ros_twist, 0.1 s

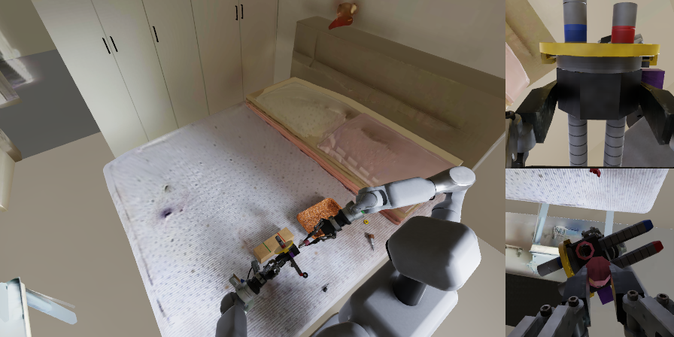R 340 29 497, 22 78 -58, -96 6 -28, 21. L 359 121 463, 2 -92 39, -53 32 79, 64. Camera 41 520 1495, 56 -40 -73, -58 -81 0

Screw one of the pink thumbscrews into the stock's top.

right_twist: {linear: {x: 0.000, y: 0.000, z: 0.000}, angular: {x: 0.00, y: 0.00, z: 0.00}}
right_gripper: {position: 0.001}
left_twist: {linear: {x: 0.000, y: 0.000, z: 0.000}, angular: {x: 0.00, y: 0.00, z: 0.00}}
left_gripper: {position: 0.045}
